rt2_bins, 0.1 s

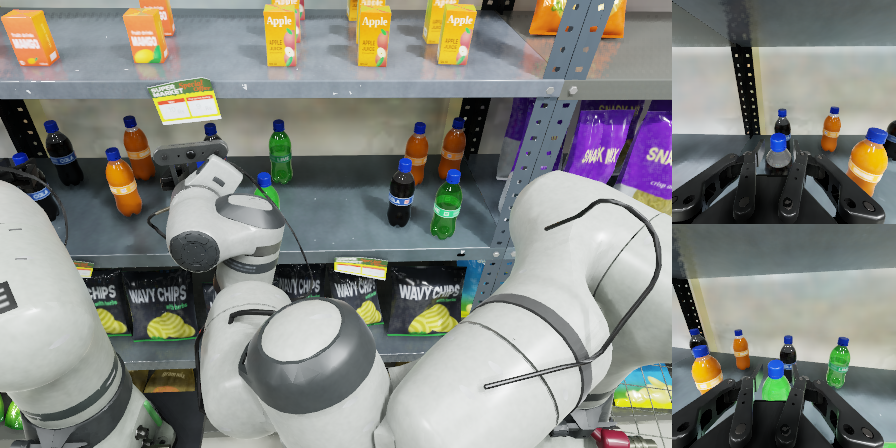R 508 241 156, 97 16 -18, 16 -99 0, 50. L 517 608 152, 98 -2 -18, -2 -100 0, 49. Camera -328 13 690, 76 -5 -64, -5 -100 2

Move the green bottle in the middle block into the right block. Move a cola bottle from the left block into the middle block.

0 130 128 128 128 128 128 110 130 128 128 128 128 128 110
